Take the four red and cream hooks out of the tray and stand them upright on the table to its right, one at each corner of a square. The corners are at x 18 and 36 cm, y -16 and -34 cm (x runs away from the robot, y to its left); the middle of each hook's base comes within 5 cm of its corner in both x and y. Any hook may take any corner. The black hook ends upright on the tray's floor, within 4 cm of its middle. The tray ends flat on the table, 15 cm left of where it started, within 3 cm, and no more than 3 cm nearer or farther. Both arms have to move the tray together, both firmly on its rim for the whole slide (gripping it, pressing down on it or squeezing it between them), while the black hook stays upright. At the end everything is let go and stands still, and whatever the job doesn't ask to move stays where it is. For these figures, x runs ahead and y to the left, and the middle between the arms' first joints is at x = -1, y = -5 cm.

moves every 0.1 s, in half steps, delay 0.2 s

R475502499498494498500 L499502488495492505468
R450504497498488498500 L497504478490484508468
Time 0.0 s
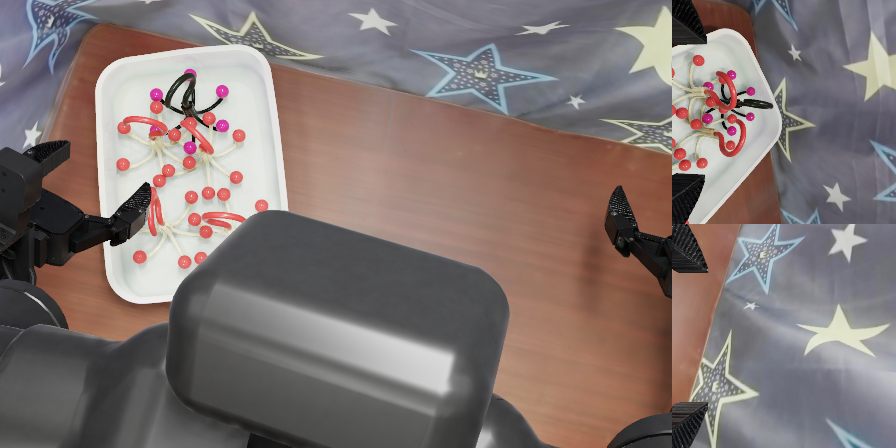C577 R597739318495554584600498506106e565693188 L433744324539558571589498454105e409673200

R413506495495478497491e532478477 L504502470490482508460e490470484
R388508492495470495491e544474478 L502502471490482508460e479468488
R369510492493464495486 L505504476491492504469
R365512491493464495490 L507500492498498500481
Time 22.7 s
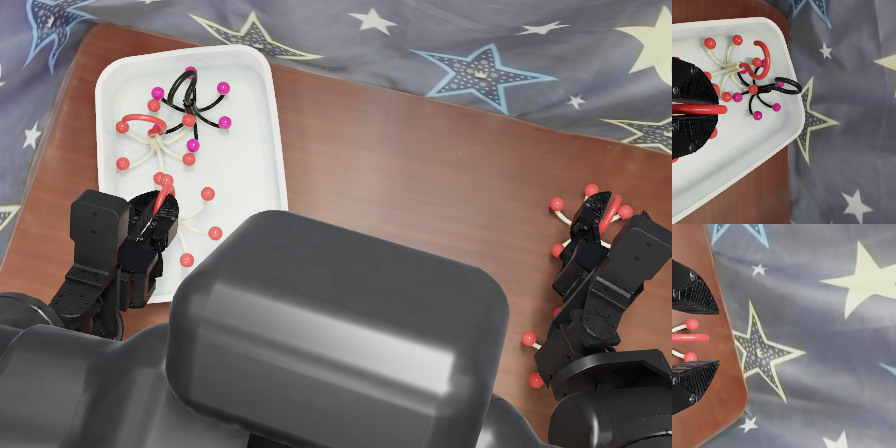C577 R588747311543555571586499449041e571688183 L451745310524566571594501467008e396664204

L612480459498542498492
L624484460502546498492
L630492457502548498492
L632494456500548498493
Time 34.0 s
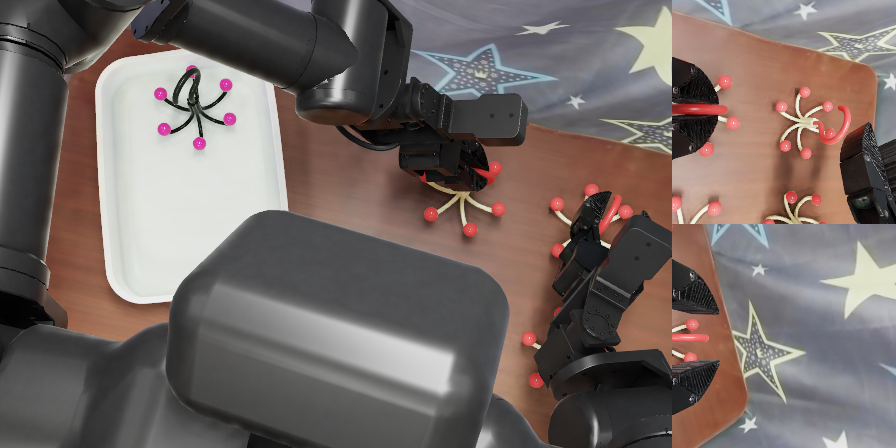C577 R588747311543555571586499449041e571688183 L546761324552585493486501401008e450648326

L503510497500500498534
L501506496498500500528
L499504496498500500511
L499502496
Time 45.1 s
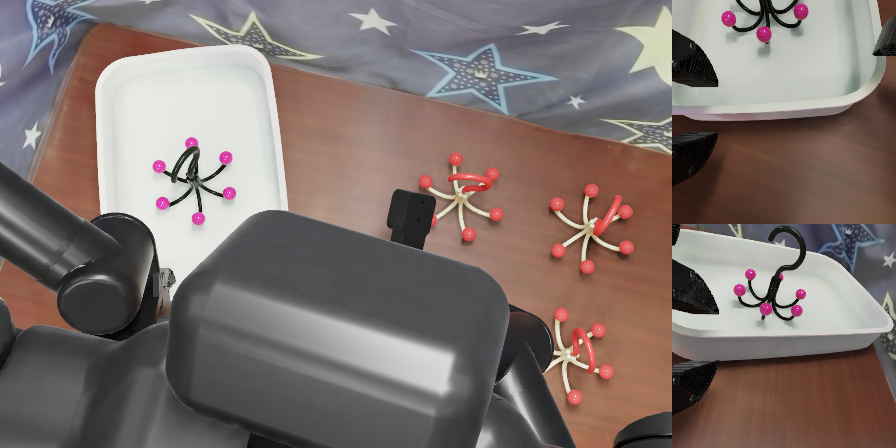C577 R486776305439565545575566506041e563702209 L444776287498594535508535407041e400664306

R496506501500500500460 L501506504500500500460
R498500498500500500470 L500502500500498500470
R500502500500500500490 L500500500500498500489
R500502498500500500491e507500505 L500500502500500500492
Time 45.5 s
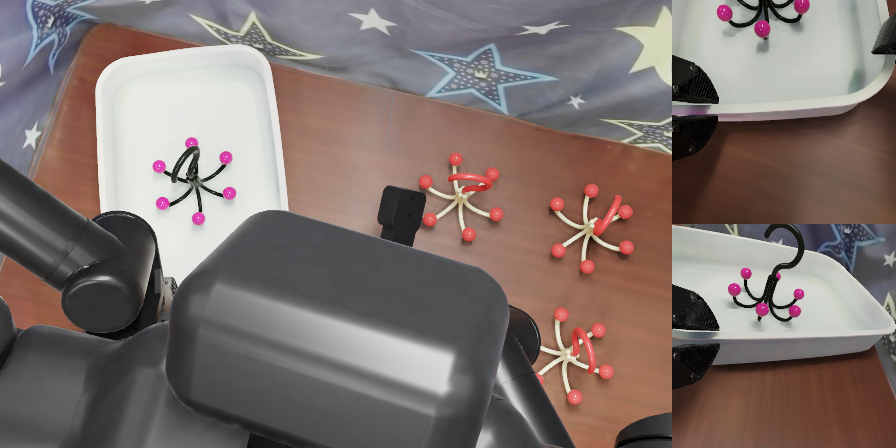C577 R483778307439564546574566507011e564703212 L444779288498594535508535407009e401665306

R500502498500500498491 L500500502500500500492
R498490498502498500491 L500490500500500502492
R495478497 L498482500502500502492
R488482501 L491486504
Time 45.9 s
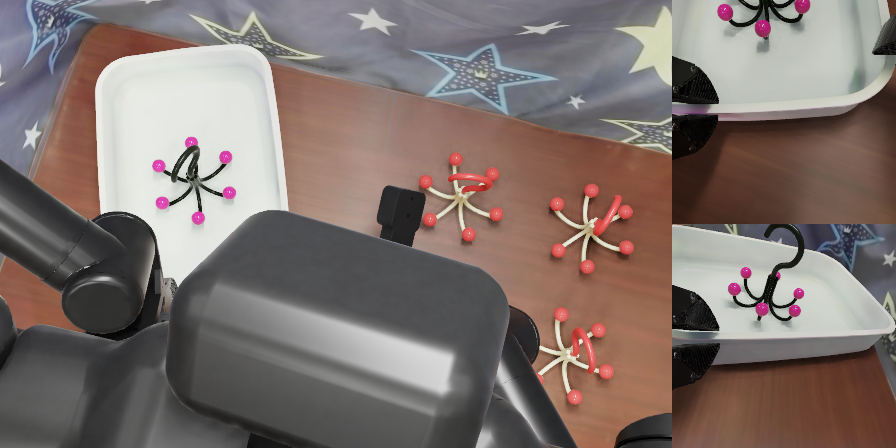C577 R483777306439565546575566507011e564703213 L444779288497594535508535407009e401664306

R479488505 L481494506
R463494508 L465498510
R454494512e489506525 L456498512
R440494515e483508533 L442498517
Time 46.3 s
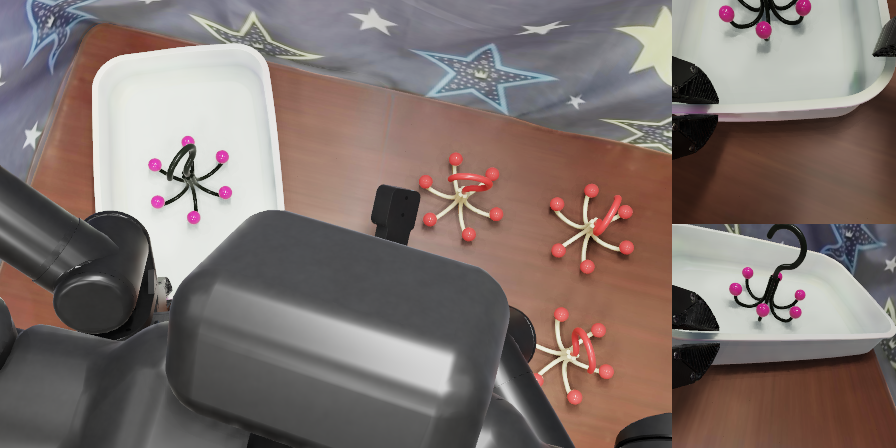C577 R480776306439565546575566507011e563703214 L440777288497594535508535407009e397662305

R430494518 L434498517
R424492519 L426496519
R424492519 L426496519
R448492514e485504532 L452496513
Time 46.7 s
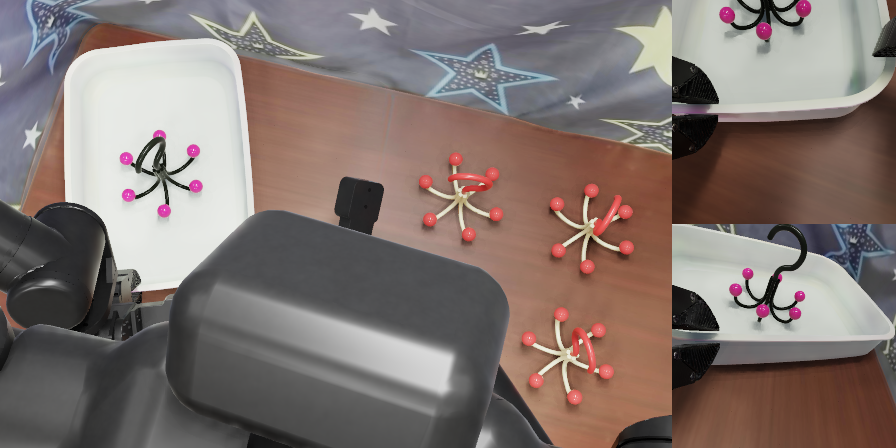C577 R468776309439565546575565507011e558704219 L428777291498594535507535407009e389655301

R454494512e493502534 L456498512
R450494513 L454498514
R451494511 L455498510
R461494509 L465498510
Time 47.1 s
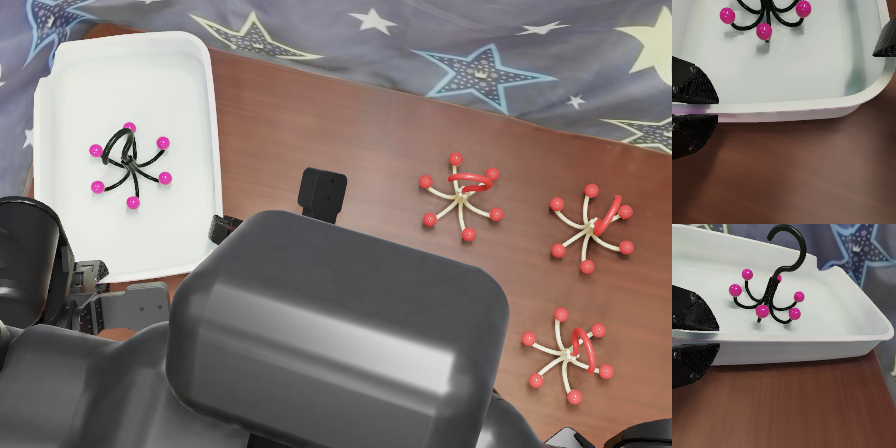C577 R458776312439565546575566507010e553705225 L418777294497593535507536407009e382649295

R465494510e496500530 L470498511
R469494509e504500534 L473498508
R477494505 L481498506
R480494504 L485498507
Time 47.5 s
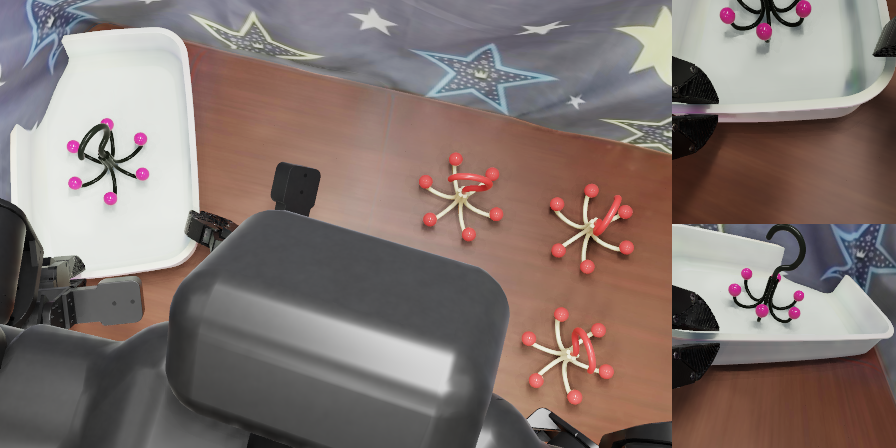C577 R451776313439565546575566507010e549705229 L411777295497593535508536407009e378645291

R483496506 L487500507
R483496506e505498523 L487500507
R486494503e512498526 L491498504e490496482
R490498502 L495502503e493498487
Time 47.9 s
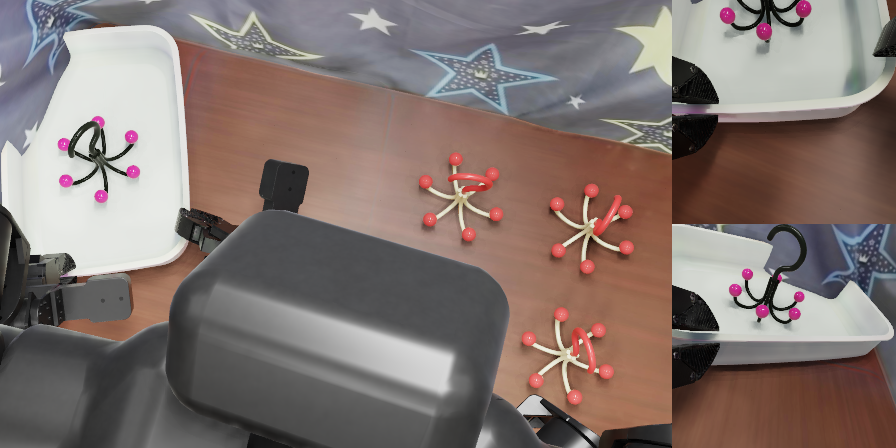C577 R448776314439565546575566506010e549705232 L409777296497593536507536407009e377644288

R493504504500500500491 L497508505498500498492
R493506504 L497508505
R495502503e506498517 L499504504
Re510498516
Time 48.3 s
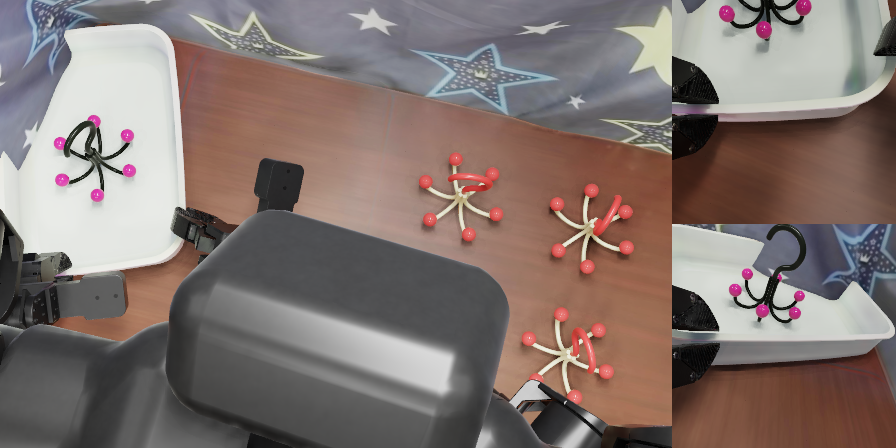C577 R447777315439565546575566507010e550705235 L407778296497594534508534406009e376644287

hold
hold
hold
hold
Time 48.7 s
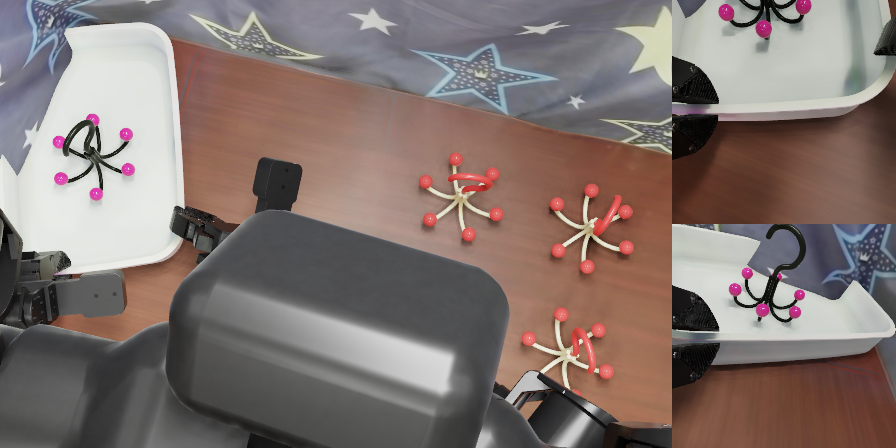C577 R447777315439565546575566507010e550705237 L407778296497594534508534406009e376644287

R498498498498500500532 L502498500500500500532
R498498498498500500532 L502498500500500500532
R500498500500500500526 L500498500500500500526
R502496500500500500510e515498513 L498496500500500500510
R516484488e536500504 L511484495
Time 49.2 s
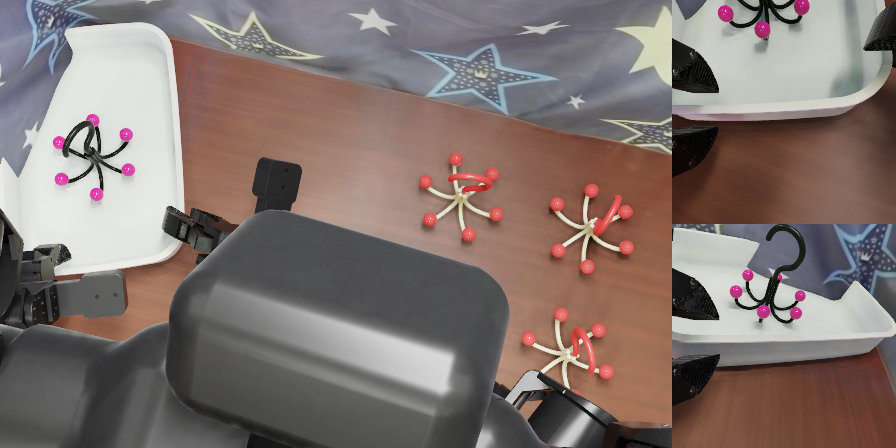C577 R447777315439565546575566506034e551705237 L408778296498594534508534406033e376644287

R533474480 L526472490
R536446476 L547458490
R534424470 L559450489
R523424483 L560458493
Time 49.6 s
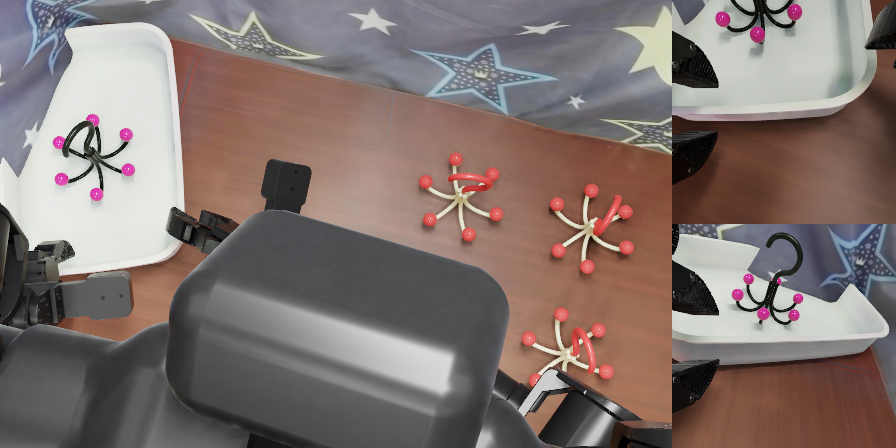C577 R452771311439565546575565506039e558704236 L412773294497594534507534406039e376643287

R512438491 L551470497
R505468497 L526486496
R502492500 L509496496
R504504499 L499500496
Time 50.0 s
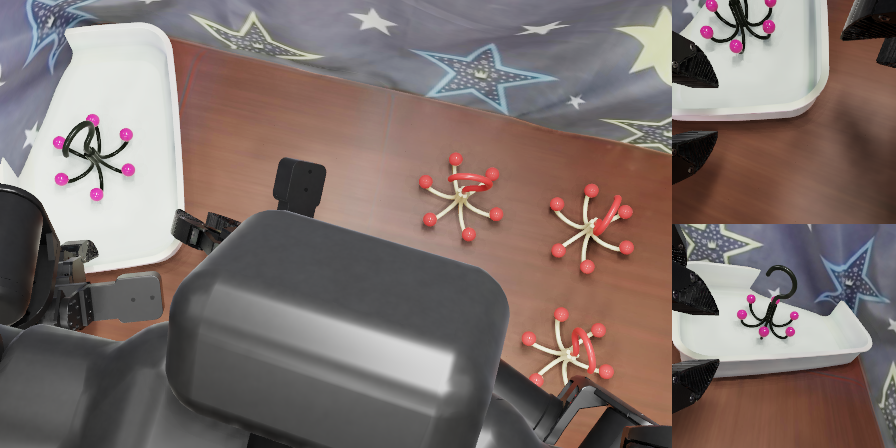C577 R454758309439564546575566507039e564704233 L422766294498594535508535407039e377643289

R504504499 L499500496
R504504499
R504504499
R503502497
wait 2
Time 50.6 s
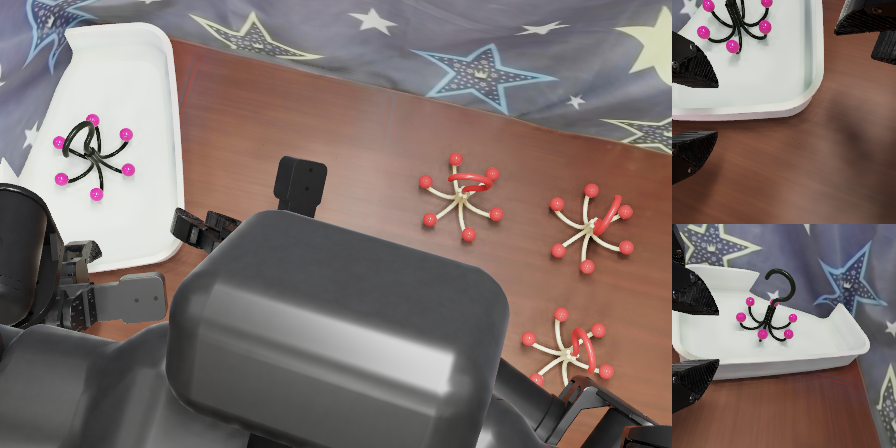C577 R455758309439565546575566506039e565704233 L422766294498594534508535406039e377643290

hold
hold
hold
hold
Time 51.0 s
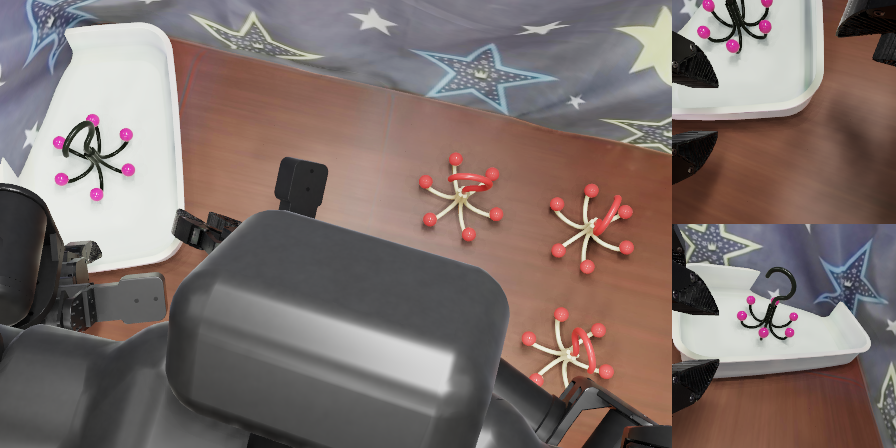C577 R455758309439565546575566506039e565704233 L422766293498594534508534406039e377643290

hold
hold
hold
hold
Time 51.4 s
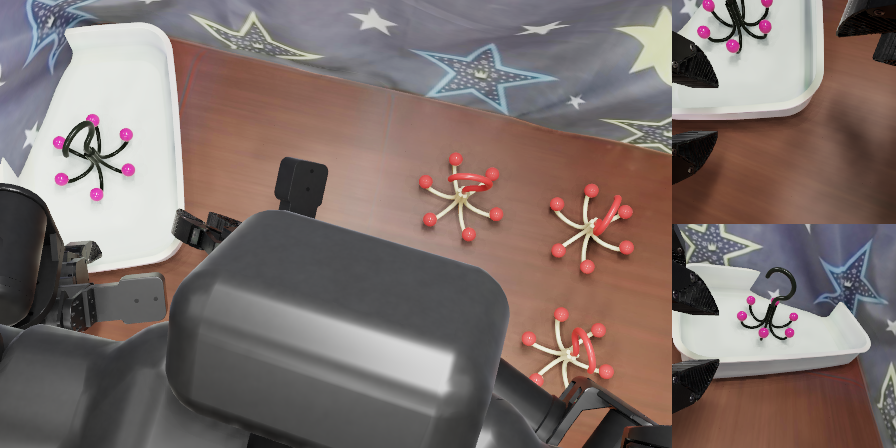C577 R455758309439565546575566506039e565704233 L422766293498594534508534406039e377643290

hold
hold
hold
hold
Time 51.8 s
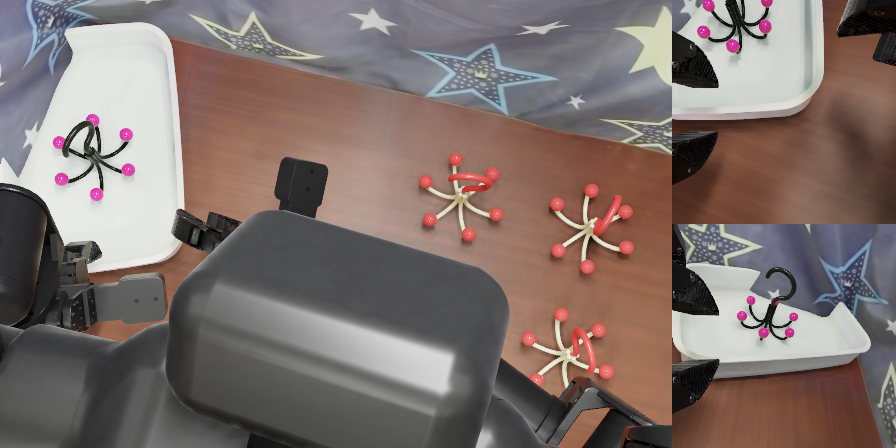C577 R455758309439565546575566506039e565704233 L422766293498594534508534406039e377643290

done
